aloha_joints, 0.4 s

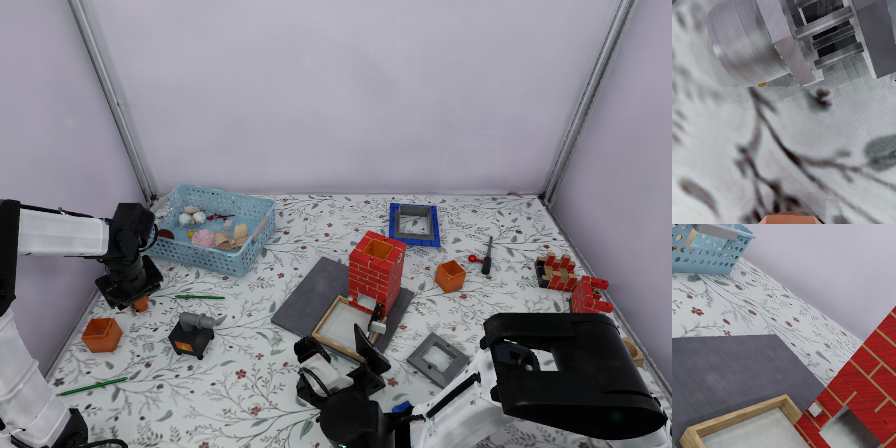R joints 86 128 57 55 73 -18, 192 26 98, 97 21 -7, 22 -81 55, 92. L joints -1 100 55 -29 -16 -43, 345 446 38, 28 28 -92, 70 -71 0, 39. Camera -184 17 678, 77 1 -64, 1 -100 -1
[-0.009, 1.742, 0.953, -0.509, -0.287, -0.749, 0.42, 1.495, 2.234, 1.000, 0.957, 1.269, -0.319, 0.99]

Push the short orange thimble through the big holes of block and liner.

[-0.016, 1.696, 1.035, -0.714, -0.237, -0.766, 0.28, 1.495, 2.234, 1.000, 0.957, 1.269, -0.319, 1.00]
